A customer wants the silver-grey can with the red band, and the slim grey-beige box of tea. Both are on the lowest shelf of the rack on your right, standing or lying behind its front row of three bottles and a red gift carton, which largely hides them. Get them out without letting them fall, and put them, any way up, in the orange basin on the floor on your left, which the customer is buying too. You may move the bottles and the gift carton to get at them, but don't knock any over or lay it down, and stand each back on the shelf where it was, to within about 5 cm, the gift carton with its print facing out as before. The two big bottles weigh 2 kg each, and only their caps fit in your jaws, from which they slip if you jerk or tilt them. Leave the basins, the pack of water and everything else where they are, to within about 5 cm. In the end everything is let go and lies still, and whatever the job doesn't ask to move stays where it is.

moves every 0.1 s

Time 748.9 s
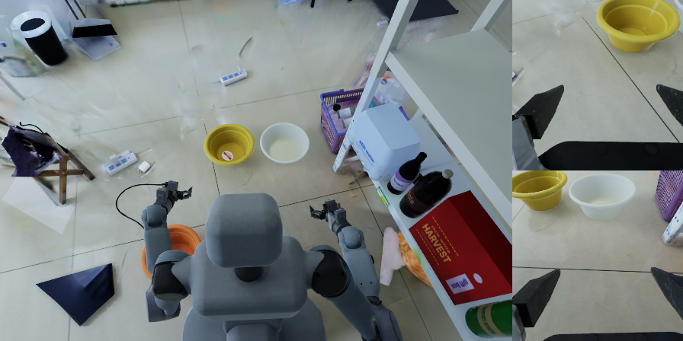C560 R571846405475557578596501529102e594782257 L406846431520557579597499476101e414804284

R505497495501501500500 L506496500501502499500
R510494490501502500500 L511493500501504498500
R518490479502504501491 L521485500502507496500
R524484473504505501491 L530479501503510495500
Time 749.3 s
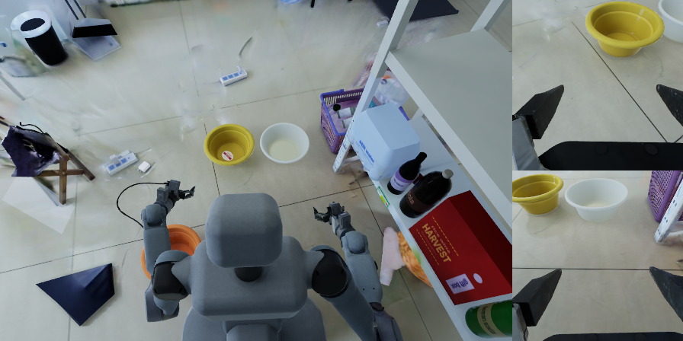C560 R577843399478555581597501525097e592778251 L413843430528555579595495469101e412804285

R529484467503506501486 L542470501504514493500
R531482466503506501491 L549464501505517491500
R531481466504506500487 L556457500507519490500
R531481466504506500491 L561454499507521489500
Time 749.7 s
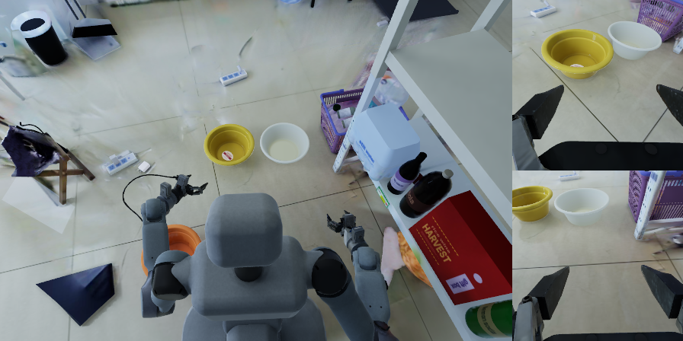C560 R589835386485550585599501517082e587769237 L434827429555543571582485445101e408803288

R531481466503506500487 L563452497507522489500e484495522
R531481466503507500491 L560452496507522489500e486495526
R530480466503506500488 L560455493507522489500
R530481465503506500491 L560454494507522489500
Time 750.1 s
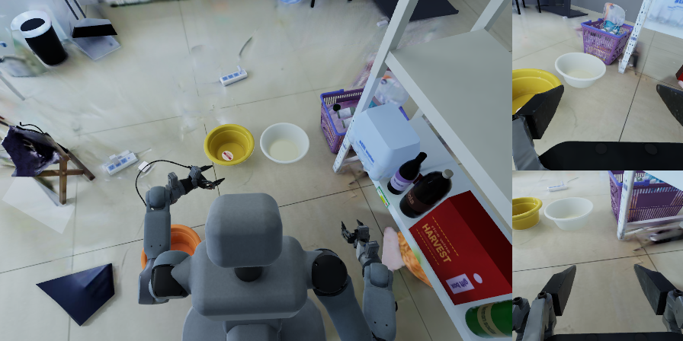C560 R601827372492545589600501508067e579759226 L460807426582524552557480420101e405801299

R532481466503506500494 L561452493507522489500
R531481465502506500500 L561451492508522488500
R532481465502507499500 L560452491509522488500
R532481465502506499500 L559453491508521488500e507491544
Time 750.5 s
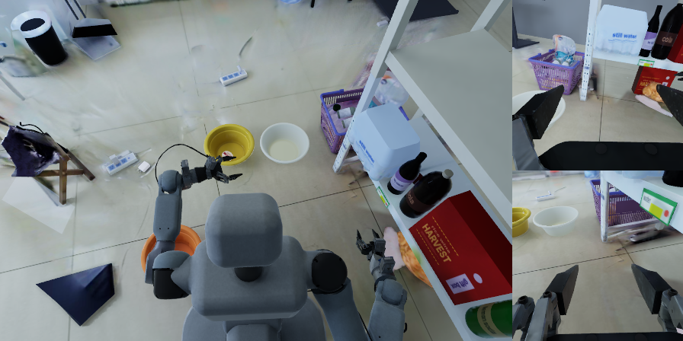C560 R613819358500542591600501500064e572750219 L485786422597503524525484405101e409800316

R530482467502506500500e494472488 L556455492507518489500e505489541
R530483468502506500500e497470490 L553460491507516491500
R523488473501504499500 L548463491507515492500
R520490477501504499500 L543465492506513492500e510487535
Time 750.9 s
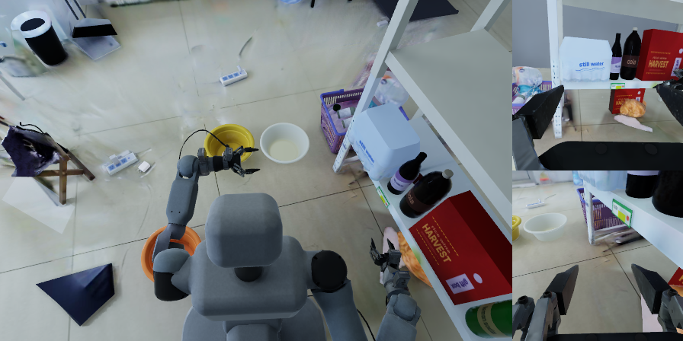C560 R623812347506539592600501493064e569741215 L506769418599488501500492400101e415797331

R513492484 L534471494504511493500e503484531
R509495489e507482498 L529480494504511496500
R505497495e511482500 L522483495503509496500
R501502497 L518484496502507496500
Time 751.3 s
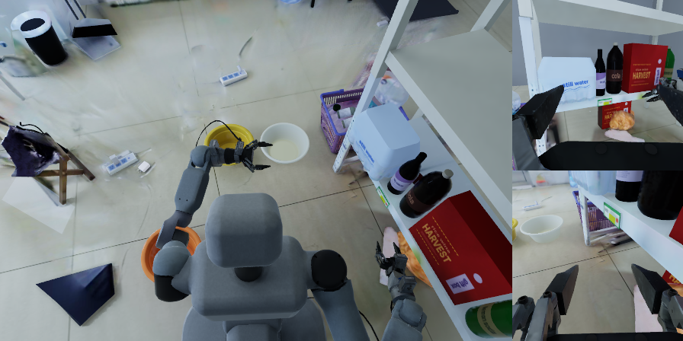C560 R626810343508538592600501491064e570736215 L516760415597481486486498401101e418792341

L511490498502505498500e492485517
L508493499501504498500e485484515
Re507491501 L503501500
Re507491501 L502503500
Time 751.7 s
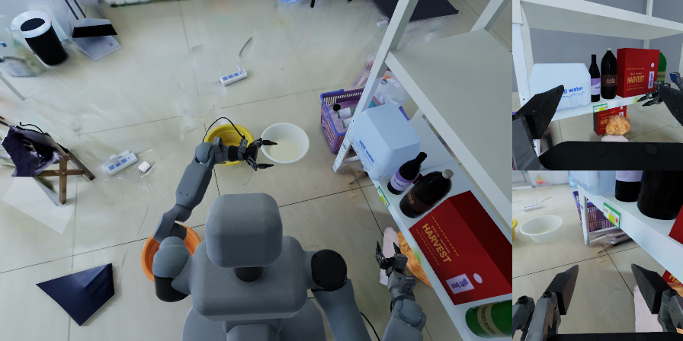C560 R626810343508538592600501491064e571735215 L519757415596478481481500402101e416788346

hold
hold
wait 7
R502493504500502501500
R504487507500503501500
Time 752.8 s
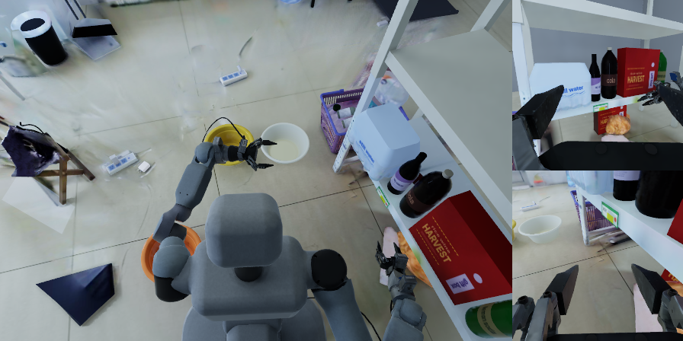C560 R627809344509539592599502489064e572733215 L519758415596479482481499402101e416788346

R505472514500505501500
R508463518499507502500e505479499
R508449526499508502500e507475500
R508443530498509503500
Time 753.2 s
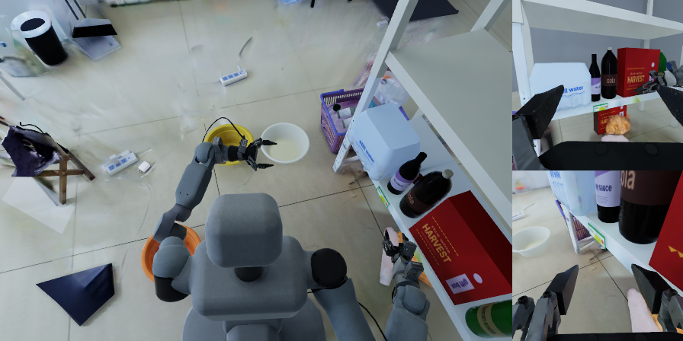C560 R633793351520541589597506475064e574726215 L519758415596479482481499402101e416788346

R507438532499508502500
R507437532499508501500
R507441529499508500500
R504444527499507500500
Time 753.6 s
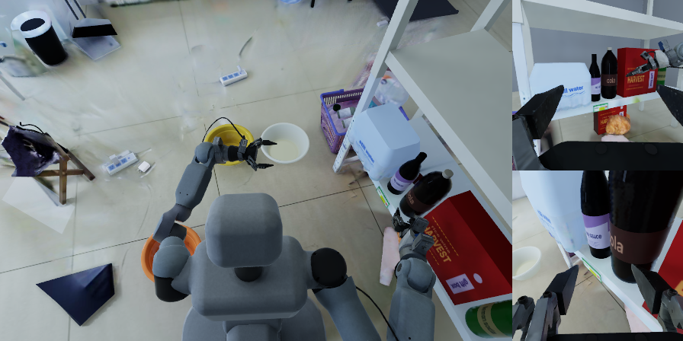C560 R637770363531544584592510461064e580723217 L519758415596479482481499402101e416788346

R505447524499507499500e523503511
R505448523499507498500e527498514
R504450521500507498500
R504451519500507497500
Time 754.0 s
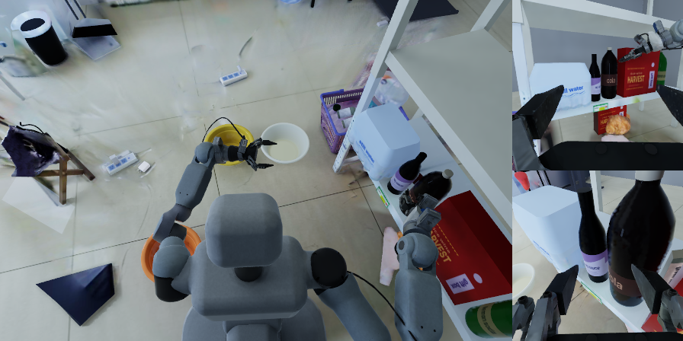C560 R641750371541546579586509450064e591721223 L519758415596479482481499402101e416788346

R506453515500509497500
R506454513500509496500e528483521
R509457509501510495500e526483522
R514458506501512494500
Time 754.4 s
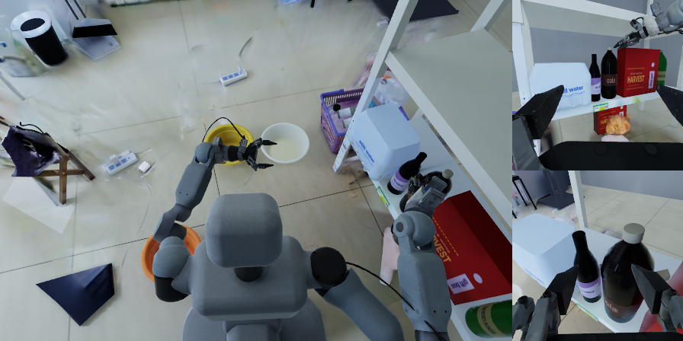C560 R645733375556543571577505436064e602717231 L519758415596479482481499402101e416788346

R514461503501512495500
R514462502502511495500
R513469500502510495500e524511527
R510475500501508496500e523517527
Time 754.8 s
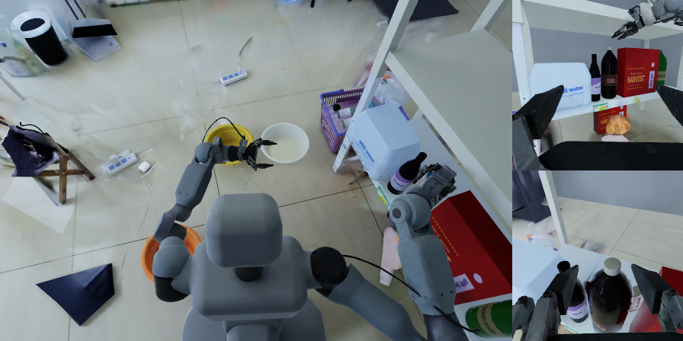C560 R651720375569539561566501424064e612715241 L519758415596479482481499402101e416788346

R504481501502505498500
R504486500502503498500
R502493500
R501497500e504505505
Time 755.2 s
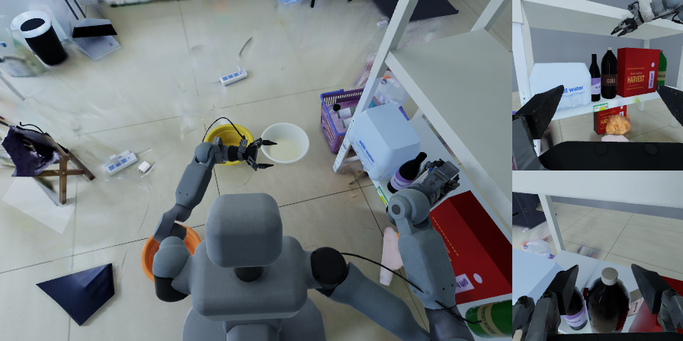C560 R652716375572536559563501422064e615717245 L519758415596479482481499402101e416788346

R500497500e503505504
hold
hold
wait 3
R504501502501500497500
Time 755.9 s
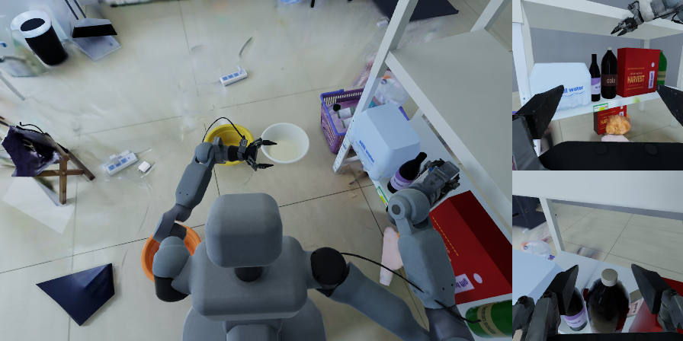C560 R653715375573535559563501422064e616718246 L519758415596479482481499402101e416788346

R509503504503500494500
R511509506504500492500
R512511507505500490500
R510514508506501490495e499509498
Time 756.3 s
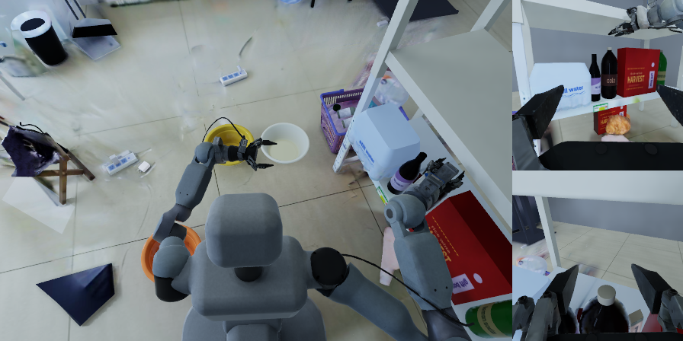C560 R658716378578519560562498421063e614719244 L519758415596479482481499402101e416788346

R509515507506501490495e501510502
R504515508507502489494
R502515505507504489500
R497518505505506491500
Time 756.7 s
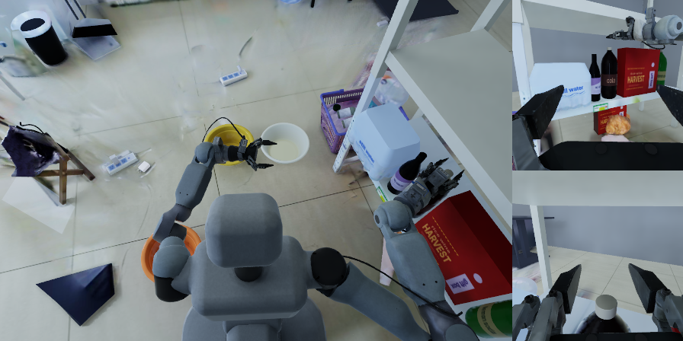C560 R661719380582497557556496418057e617720248 L519758415596479482481499402101e416788346

R497517502505508492500e519506531
R496515503504507494500e517510529
R498512501504507497500
R499508500503505498500
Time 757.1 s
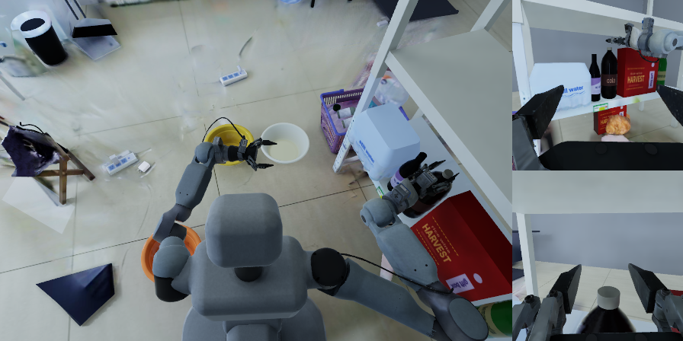C560 R660723380587486547547498412057e623722259 L519758415596479482481499402101e416788346

R499507500502504498500
R500506499502504498500
R499506500501504498500e500541508
R500505498501504499500e494564503
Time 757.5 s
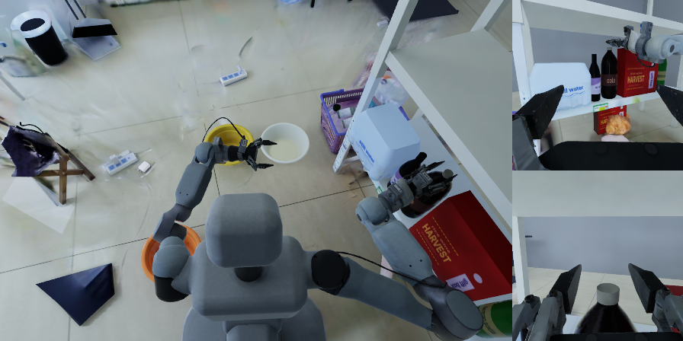C560 R660724379589482541541497409057e625730264 L519758415596479482481499402101e416788346

R500507498503504500500
R499507499503504500500
R500507499502505499500e486557511
R500506499502505499500e484552512
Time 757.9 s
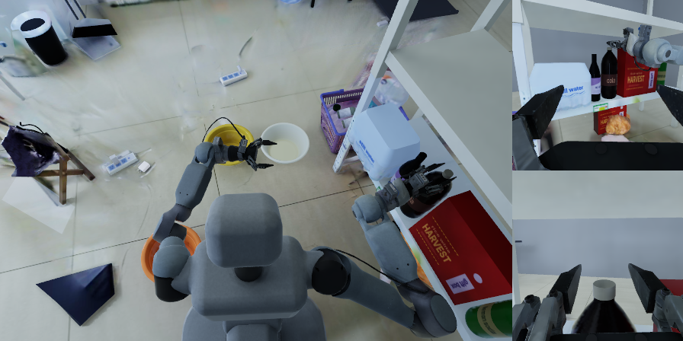C560 R660726378591478534535499406057e621752267 L519758415596479482481499402101e416788346

R499507500502504500500
R499504500
R500503500e496510502
Re496507500
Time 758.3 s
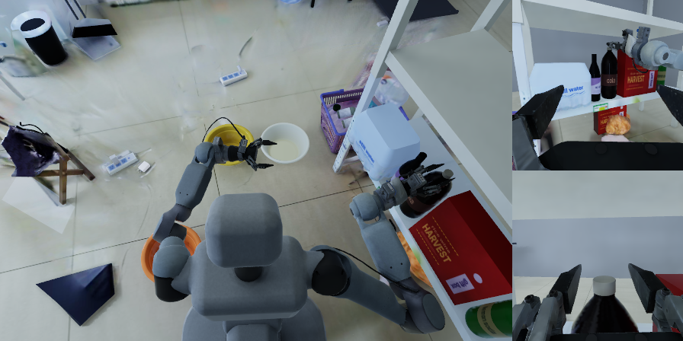C560 R660727378592478531532501405057e618760269 L519758415596479482481499402101e416788346

hold
hold
hold
R504505502
R509508504
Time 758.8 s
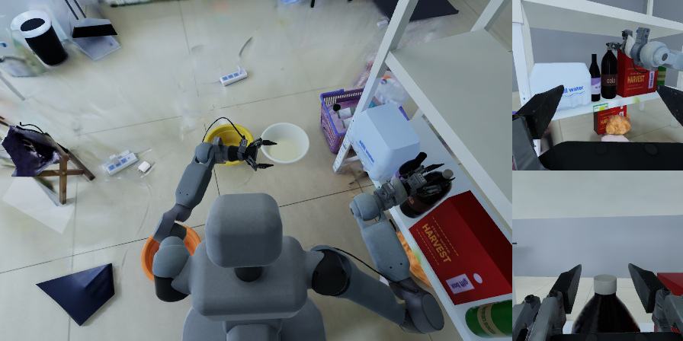C560 R660728379592478532533501405057e617761269 L519758415596479482481499402101e416788346

R514512504e486523500
R515514505e482530500
R513514503
R509507502
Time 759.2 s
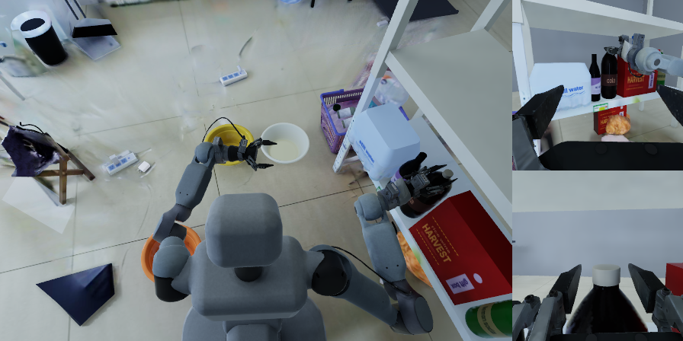C560 R666732381592478532532500405057e613768269 L519758415596479482481499402101e416788346

R504503501500500500460e490515501
R501501500500500500460e490515502
R501501499501500501460
R500499500501500500472
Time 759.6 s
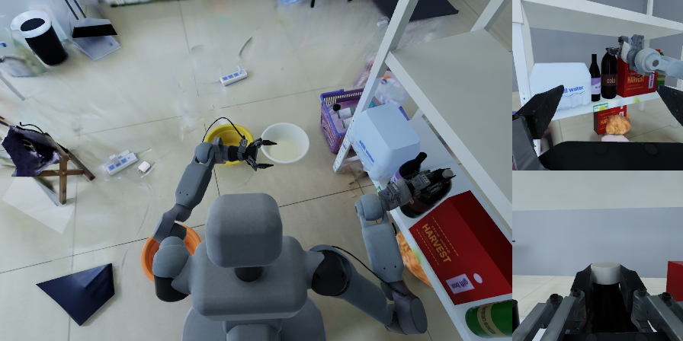C560 R666733381592478532532500405029e611771269 L519758415596479482481499402101e416788346

R500499500500500500473
R500500500500500500473
R500493500
R500486500
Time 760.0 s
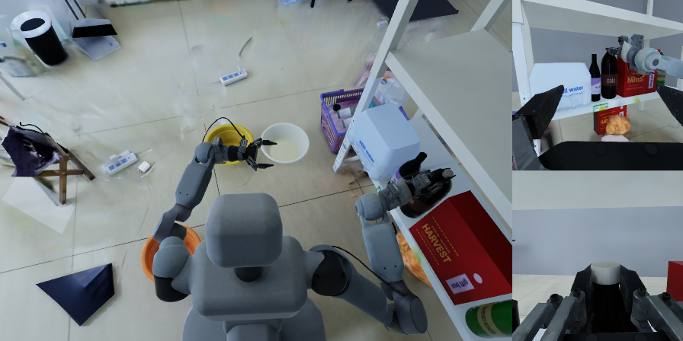C560 R666733381593479532532500405028e610772270 L519758415596479482481499402101e416788346

R500476500e491516511
R499466499e490520515
R498456495504501498490
R496448495506500496490
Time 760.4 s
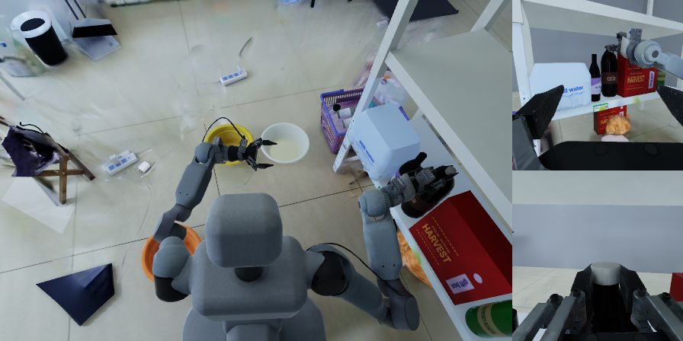C560 R668729382593484532533498405028e608777274 L519758415596479482481499402101e416788346

R495449496506500495490
R496455496505500496490e502504517
R496463495504500496490e500505515
R496466493505501496490
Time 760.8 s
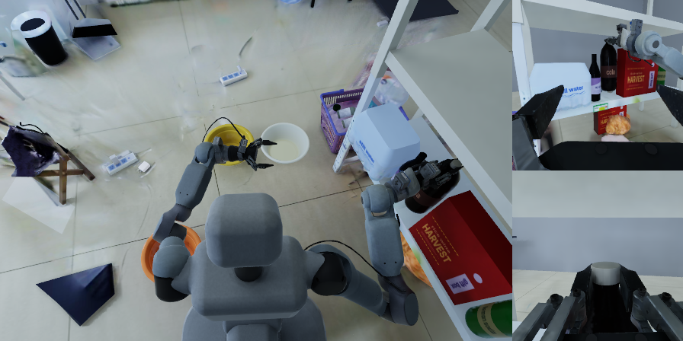C560 R667720383593483533533498406028e609777278 L519758415596479482481499402101e416788346

R496471493504501496490
R496475494504500496490
R496478495504500496490
R496479495504501497490
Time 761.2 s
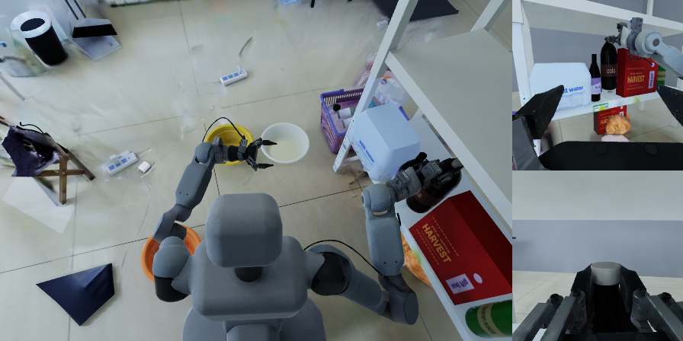C560 R667719382593483533533498406028e609777279 L519758415596479482481499402101e416788346

R496479494504501497490
R496479496504500496490
R497483496503500497490
R498490497
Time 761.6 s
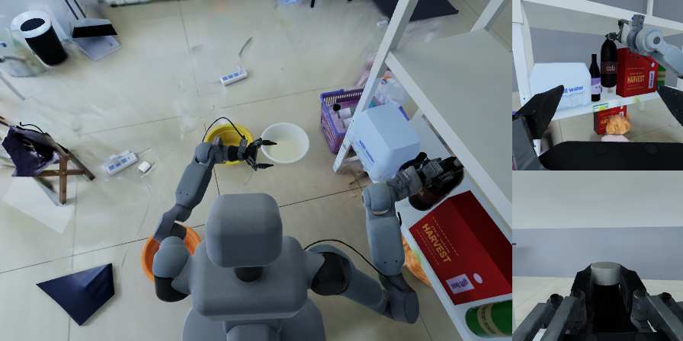C560 R667714381593480532533500406028e610777279 L519758415596479482481499402101e416788346

R499496498
R500498499
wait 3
R505499502
R511498504
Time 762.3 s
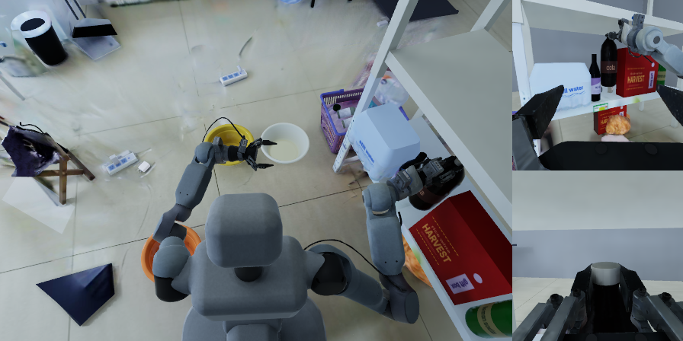C560 R667714382592479532533500406028e610776280 L519758415596479482481499402101e416788346

R520499509
R525500512
R528502521500499500490
R529504527500498500490
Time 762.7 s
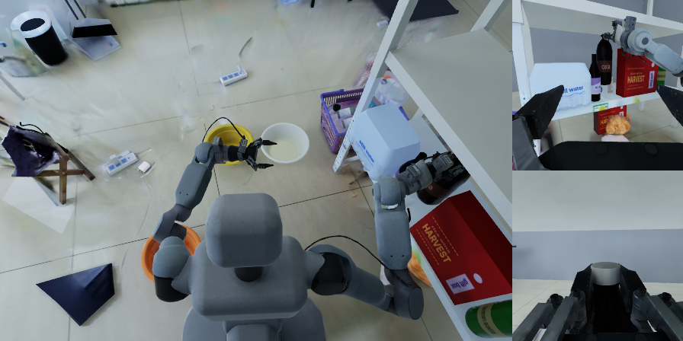C560 R677713388592478533534501406029e613773283 L519758415596479482481499402101e416788346

R532504529
R536504526
R541503518500502501490
R543503512500504501490
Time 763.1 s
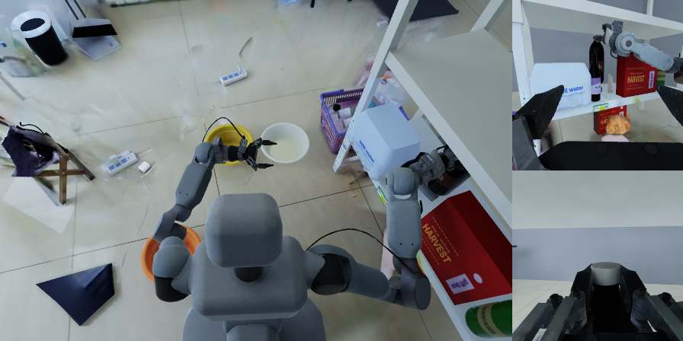C560 R691713397592478533534500406029e618768289 L519758415596479482481499402101e416788346

R545503506500505501490
R544502504500505501490
R541501502500506501490
R538501502500505500490
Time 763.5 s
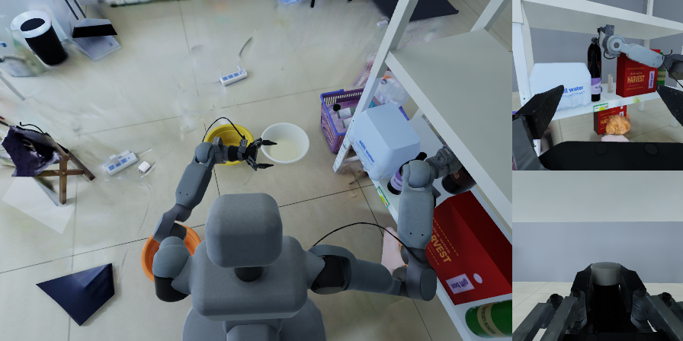C560 R707714399594479526527500404029e621763295 L519758415596479482481499402101e416788346

R529504502501504500490
R522508500501504500490
R512513501
R506515500
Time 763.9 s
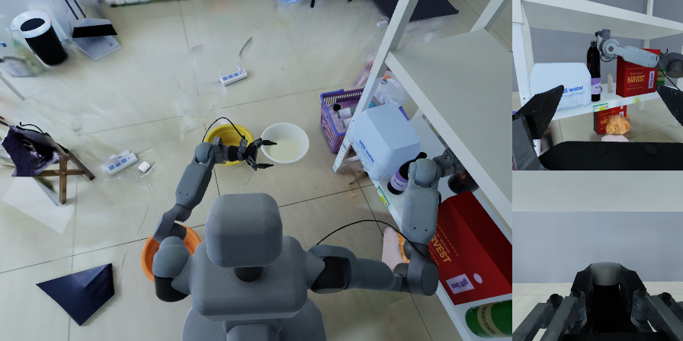C560 R715718399595479522523501403029e622762297 L519758415596479482481499402101e416788346

R502517500
R501521501
R500522501
R500520501
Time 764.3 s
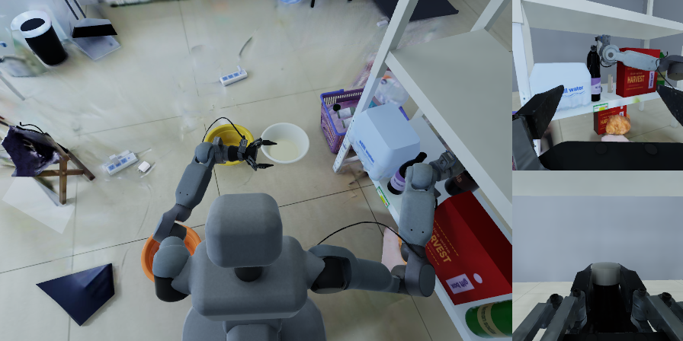C560 R715726399595479522523501403029e621764297 L519758415596479482481499402101e416788346

R500518501
R501518500
R501515500
R500512500
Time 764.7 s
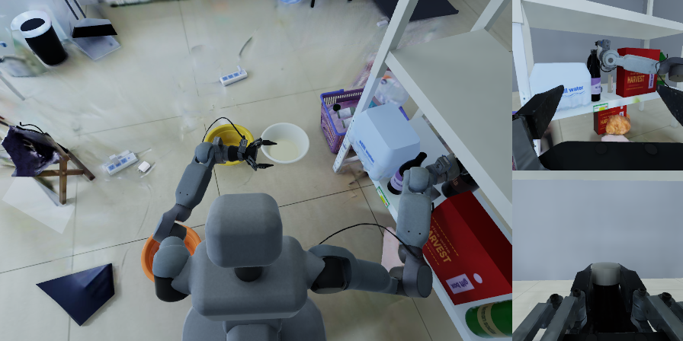C560 R715732399595479522523501403029e619766296 L519758415596479482481499402101e416788346

R500506501500500500534
R500503501500500500534
R501507501500500501527
R503528501497500504509
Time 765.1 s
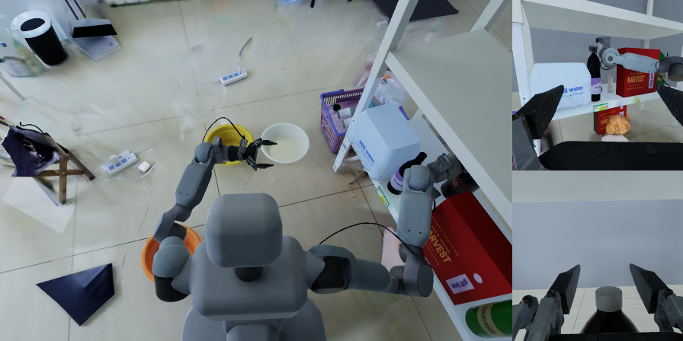C560 R714725399594474522523503403060e620766296 L519758415596479482481499402101e416788346

R504530501496500505500
R504529501496500505500
R504528501497500504500
R502520501498500503500
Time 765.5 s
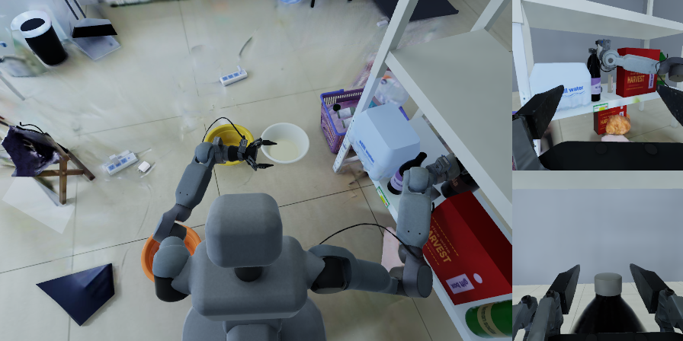C560 R715730399595477522523502403060e619766296 L519758415596479482481499402101e416788346

R502512501
R501506500
R500504500
R500503500
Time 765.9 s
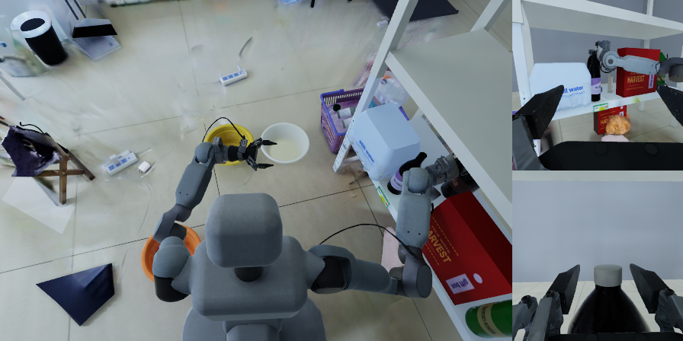C560 R715732399595478522523501403060e619767296 L519758415596479482481499402101e416788346

hold
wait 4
R493498499
R486495497
R474492496500498501500
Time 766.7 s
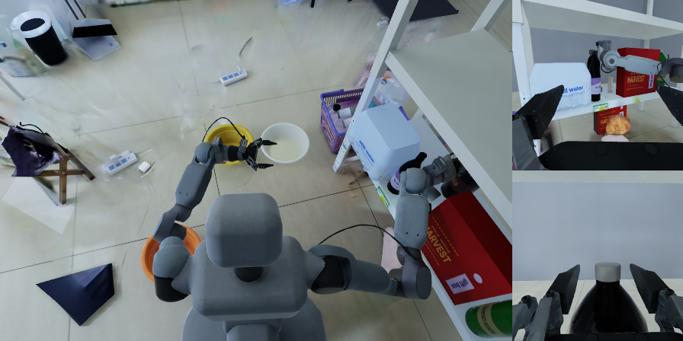C560 R711732398595479523523501403060e619767294 L519758415596479482481499402101e416788346

R466491496500496502500
R456491498500493503500
R451491500500492504500
R447491502500491504500
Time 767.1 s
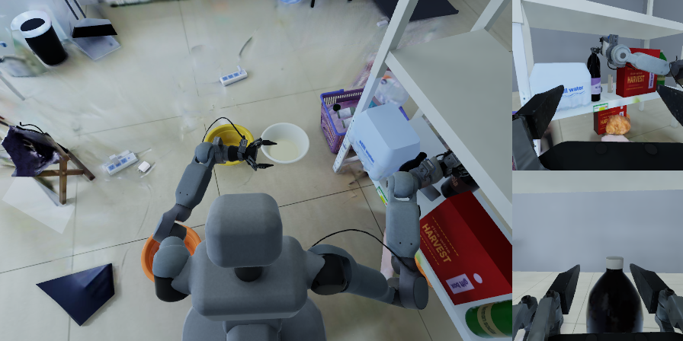C560 R694730398594485532532501405060e616771288 L519758415596479482481499402101e416788346

R446491503500490504500
R448494504499491504500
R449495504499491503500
R449499506499491503500
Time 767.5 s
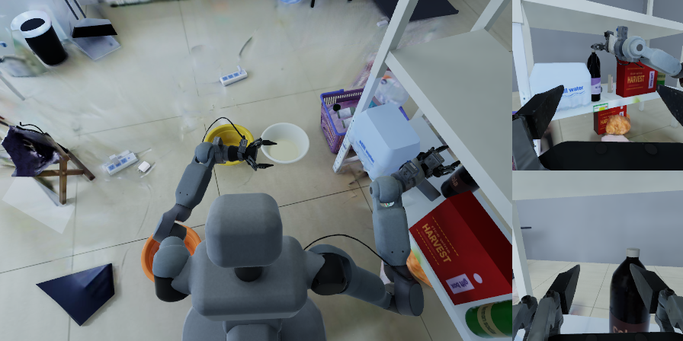C560 R673730400590492544544501410060e613774284 L519758415596479482481499402101e416788346

R450503507499492504500
R453507508499492503500
R457508506499493503500
R467512503498495503500
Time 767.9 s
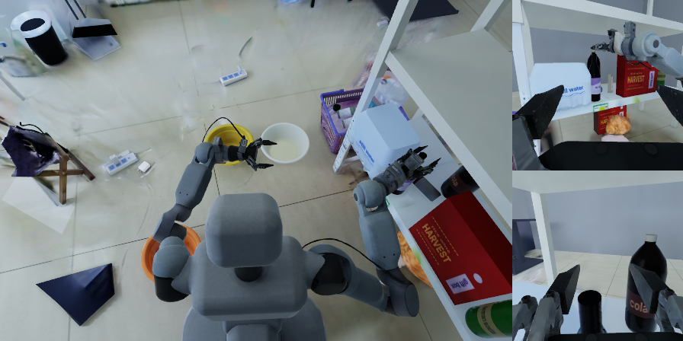C560 R655734402585498553553501415060e610777283 L519758415596479482481499402101e416788346

R474511502498496502500
R483509501499497502500
R489507500
R495503500
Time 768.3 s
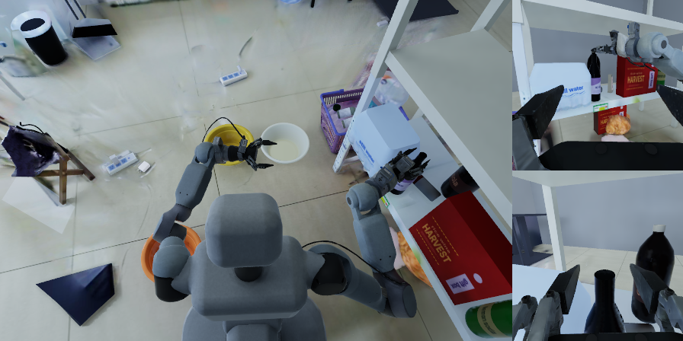C560 R649738403583501556556501417060e609778282 L519758415596479482481499402101e416788346

hold
hold
R501498499
R501498499
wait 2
R503504502
R506510504
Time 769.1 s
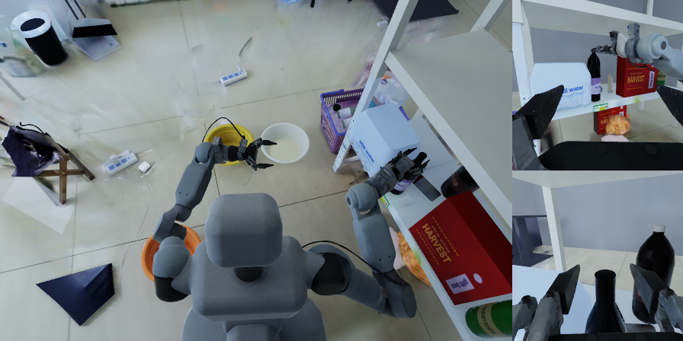C560 R649738403583500556556502417060e609778282 L519758415596479482481499402101e416788346

R509518506
R511521507
R511522507
R510522506
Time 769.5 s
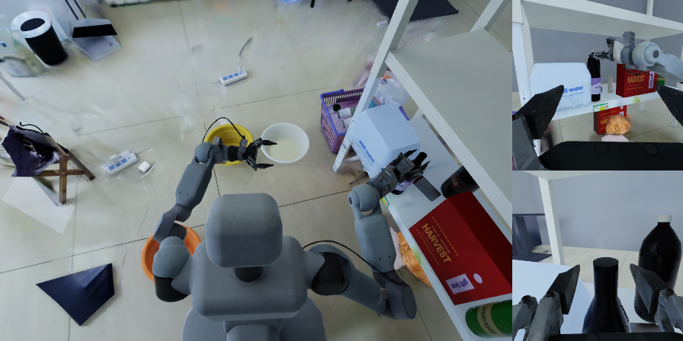C560 R653745406583499556556502417060e608778280 L519758415596479482481499402101e416788346

R508517505
R506513504
R503507502499500500460
R501504501499500500460
